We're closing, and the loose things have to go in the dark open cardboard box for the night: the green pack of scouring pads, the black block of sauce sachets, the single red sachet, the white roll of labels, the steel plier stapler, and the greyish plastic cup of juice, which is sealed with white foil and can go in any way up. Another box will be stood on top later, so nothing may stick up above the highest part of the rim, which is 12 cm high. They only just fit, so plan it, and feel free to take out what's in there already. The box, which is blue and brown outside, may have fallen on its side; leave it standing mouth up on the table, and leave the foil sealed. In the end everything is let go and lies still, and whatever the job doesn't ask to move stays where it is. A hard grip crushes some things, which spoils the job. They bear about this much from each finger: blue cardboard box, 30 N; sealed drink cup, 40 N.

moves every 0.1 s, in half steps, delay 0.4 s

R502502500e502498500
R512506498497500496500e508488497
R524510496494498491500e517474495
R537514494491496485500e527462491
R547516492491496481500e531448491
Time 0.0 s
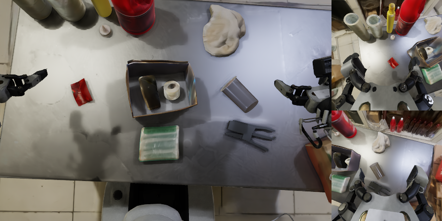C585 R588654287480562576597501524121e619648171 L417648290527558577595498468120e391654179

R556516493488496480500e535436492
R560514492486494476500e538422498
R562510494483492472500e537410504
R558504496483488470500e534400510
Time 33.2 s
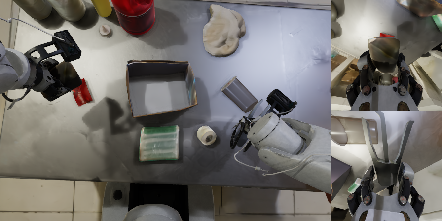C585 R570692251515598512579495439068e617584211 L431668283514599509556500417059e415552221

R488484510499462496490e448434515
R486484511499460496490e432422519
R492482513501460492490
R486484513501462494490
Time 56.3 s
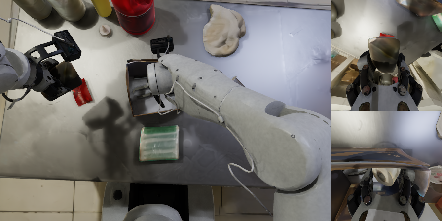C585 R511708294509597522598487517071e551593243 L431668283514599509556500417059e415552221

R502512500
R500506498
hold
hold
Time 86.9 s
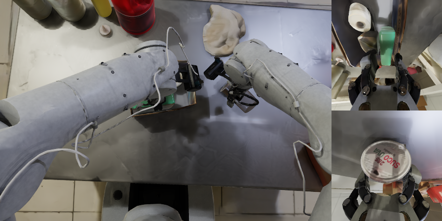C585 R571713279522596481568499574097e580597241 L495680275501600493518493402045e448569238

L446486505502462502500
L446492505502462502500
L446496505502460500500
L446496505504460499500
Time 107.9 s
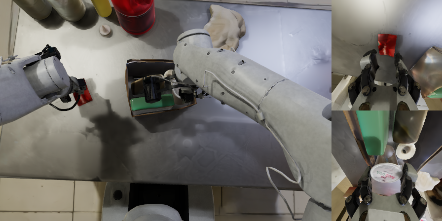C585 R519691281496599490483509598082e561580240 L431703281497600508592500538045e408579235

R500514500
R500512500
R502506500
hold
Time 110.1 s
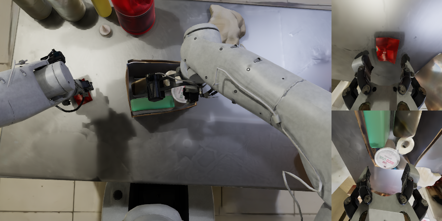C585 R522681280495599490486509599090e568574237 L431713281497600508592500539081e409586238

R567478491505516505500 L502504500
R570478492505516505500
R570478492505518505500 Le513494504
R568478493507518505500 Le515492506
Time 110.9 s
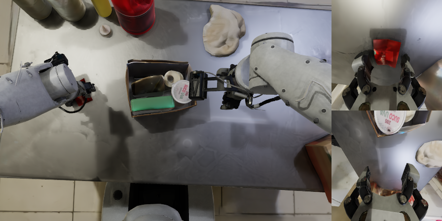C585 R549673276488599498508503600090e592566224 L432716281497600508592500538081e411588239

R538488498504510501500e537508469
R528490499502508502500
R522490498502506502500
R520492501
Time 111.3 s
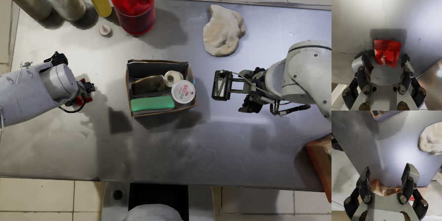C585 R561670274485599502517501599090e601565216 L431716281497600508592500538081e412588239

R516494501502504502500 Le511494504
R514494502 Le513494504
R512494502
R512494502502504500500
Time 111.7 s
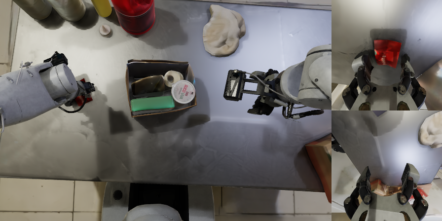C585 R566668273484599504521500598090e606566212 L431716281497600508592500538081e412587240

R514496502
R512496500
R506496501
hold
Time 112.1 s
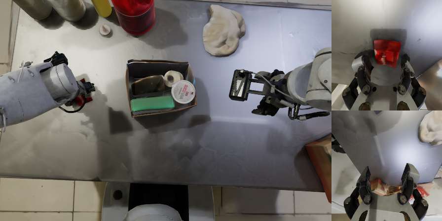C585 R568668273484599504523499597090e608566210 L431716281497600508592500538081e413587240

hold
hold
L500500500500500500460
L500500500500500500460
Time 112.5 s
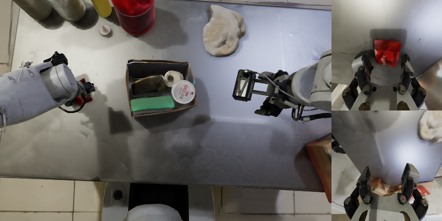C585 R570667273484599505524499597090e609566209 L431716281497600508592500538081e413587240

L500500500500500500460
L502500500500500498460
L502500500500500498460
L500502498500500500460
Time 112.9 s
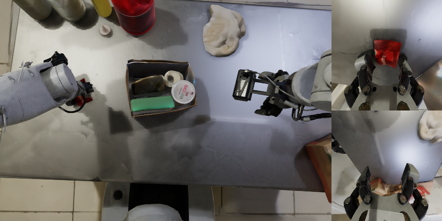C585 R570667273484599505524499597090e609566209 L431716281497600509592500539058e413587240

L500476498
L502448500
L509422505
L515414504500502498490
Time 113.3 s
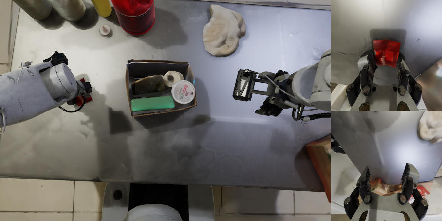C585 R570667273484599505524499597090e609566209 L431716281497600509592499538057e413585239

L529402503501504496490
L539394506502506498490
L566408509503510495490
L589424511505514493490
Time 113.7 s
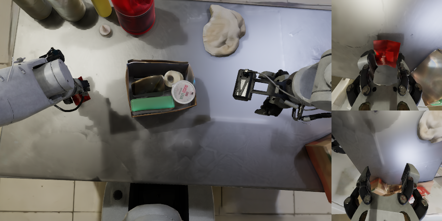C585 R570667273484599505524499597090e609566209 L433706281497600508592500538056e412579237

L588458506503514491490
L580484507501512494490
L576498506501512494490
L551498504501508496490
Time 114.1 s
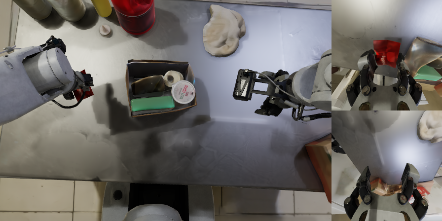C585 R570667273484599505524499597090e609566209 L445686282501600509595496532056e415567233

L549496504501508496490
L562494506501510496490
L578494505501512494490
L549496504501506496490
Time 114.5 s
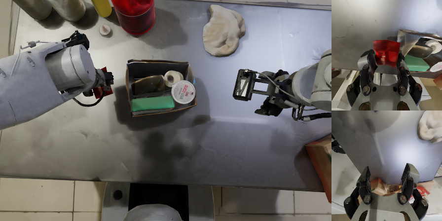C585 R570667273484599505524499597090e609566209 L459684283506599510596492525056e420566234

L547494502501506496490
L552492506501508496490
L555490503501508496490
L543492503502506498490
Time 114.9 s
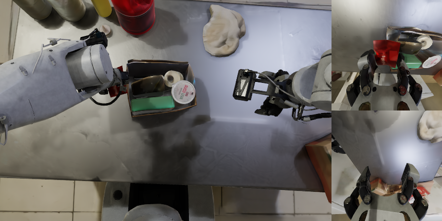C585 R570667273484599505524499597090e609566209 L470683284510599511598488519056e425567236

L533494503500504498490
L527496504500504498490
L521496503
L518496501500504498490
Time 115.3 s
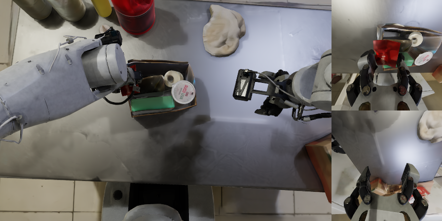C585 R570667273484599505524499597090e609566209 L479681285512599511598486514056e429567237

L516496501
L514496502
L514496500
L512496500500502498490
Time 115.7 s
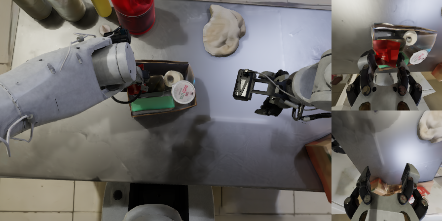C585 R570667273484599505524499597090e609566209 L484680285514598510598485512056e432568238

L512498502
L509498503
L504498499
hold
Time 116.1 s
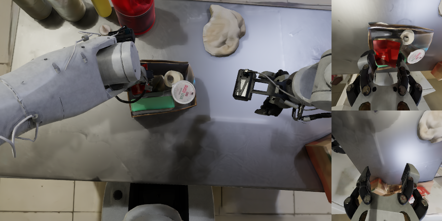C585 R570667273484599505524499597090e609566209 L486680285514598510598484511056e433568238

hold
L504520497
L505540495
L503552493
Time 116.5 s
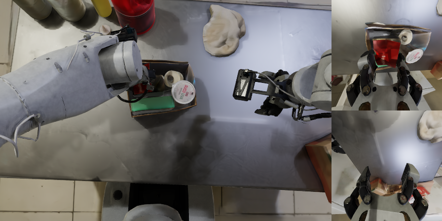C585 R570667273484599505524499597090e609566209 L487680286515598510598484510056e434569239

L500546498
L500538500
L500524500
L498520500
L498518502
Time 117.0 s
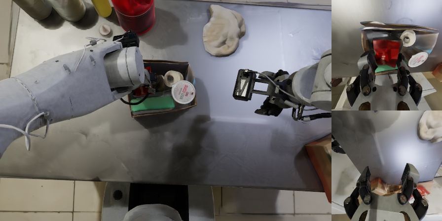C585 R570667273484599505524499597090e609566209 L488688285515598510598484510056e435573241

L500518500
L500514500
L498512502
L498512502
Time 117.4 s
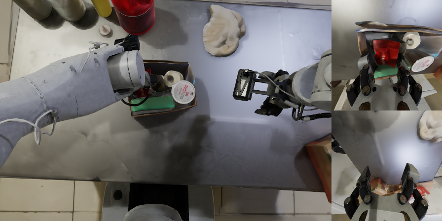C585 R570667273484599505524499597090e609566209 L488692285515598510598484511056e435576242

L496514501
L496516501
L494512501
L494508499
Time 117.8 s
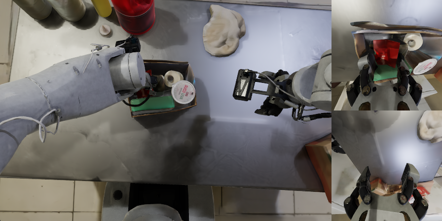C585 R570667273484599505524499597090e609566209 L489695285516598510598483510056e436578243

L494506499
L494504499
L494504499
L494504499
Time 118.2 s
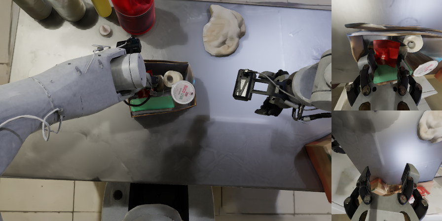C585 R570667273484599505524499597090e609566209 L489696285516598510598483510056e436579243

L494504499
L494504499
L494504499
L494504499
L494504499
L494504499
L494504499
L494504499500500502514
L494504499500500502512
L494504499500500502510
L493504497
L493504497
L493504497
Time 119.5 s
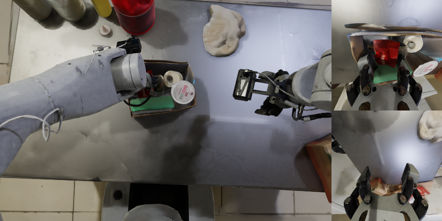C585 R570667273484599505524499597090e609566209 L489696285516598511598483510064e436579243

L493504497
L493478497
L493450497
L480424501502502502500
L470414501504506501500
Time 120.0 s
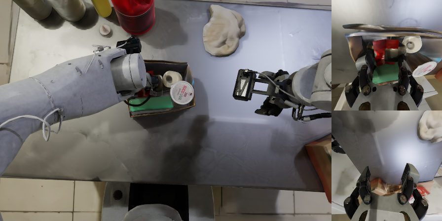C585 R570667273484599505524499597090e609566209 L489696285516598511598483510065e436577242

L449438500505508503500
L437464500503510504500
L431476497503510504500
L459482499502506502500
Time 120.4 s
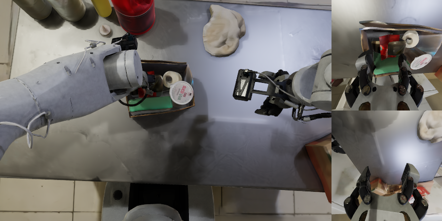C585 R570667273484599505524499597090e609566209 L484684284514598511599485508066e432571239

L459484497503506504500
L445482497503510504500
L431476497503508506500
L459482499
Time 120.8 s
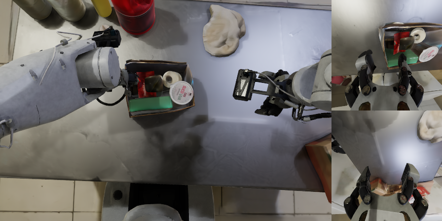C585 R570667273484599505524499597090e609566209 L472679284511599512599488502066e426564235

L461484498502506502500
L445482497503512504500
L429478498503510506500
L461484498
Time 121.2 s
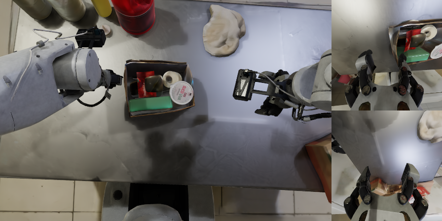C585 R570667273484599505524499597090e609566209 L461676284508599513600492497066e421560231

L463484498502504502500
L457484497502508502500
L453482500502506502500
L465486498502506502500
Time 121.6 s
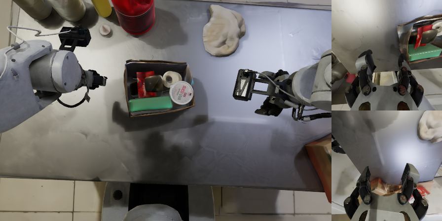C585 R570667273484599505524499597090e609566209 L449674283506599515599496490066e416557227

L473488498
L480490499502504502500
L484490501
L488492500
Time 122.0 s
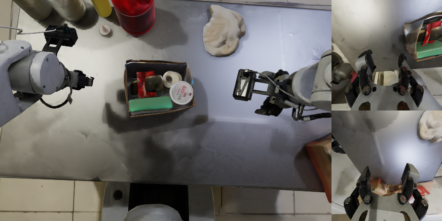C585 R570667273484599505524499597090e609566209 L441671283505599516599498485066e413555223

L490494500500502500500
L492494499
L492492499500504500500
L490492502
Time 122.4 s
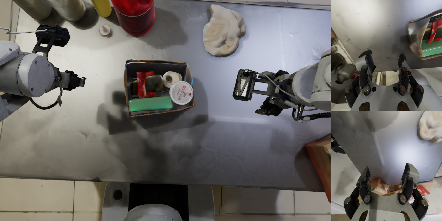C585 R570667273484599505524499597090e609566209 L437670283504599517599499483066e411554221

L492494501
L496494503
L500494502
L502496502
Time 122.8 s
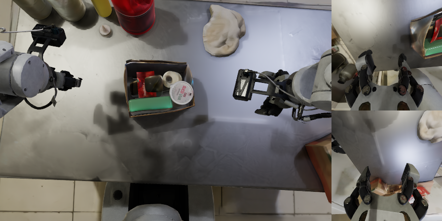C585 R570667273484599505524499597090e609566209 L434670282503599516598500481066e411554221

L502496502
L504496501
L504496501
L504498501
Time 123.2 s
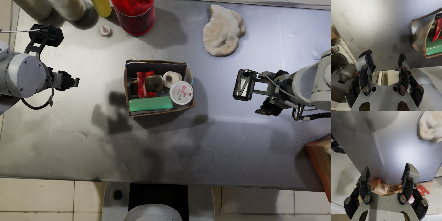C585 R570667273484599505524499597090e609566209 L433669282503599516598500482066e410553220

hold
hold
hold
hold
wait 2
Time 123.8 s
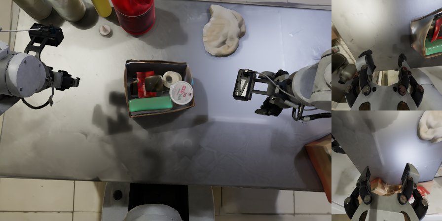C585 R570667273484599505524499597090e609566209 L434669283504599516598499481066e410553220

hold
hold
hold
hold
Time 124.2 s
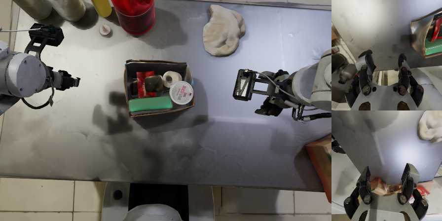C585 R570667273484599505524499597090e609566209 L434669283504599516598499481066e410553220

hold
hold
hold
hold
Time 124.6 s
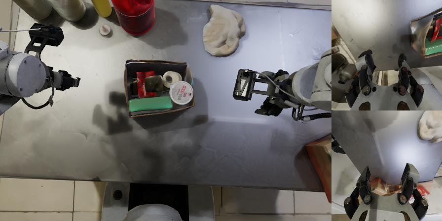C585 R570667273484599505524499597090e609566209 L434669283504599516598499481066e410553220

done
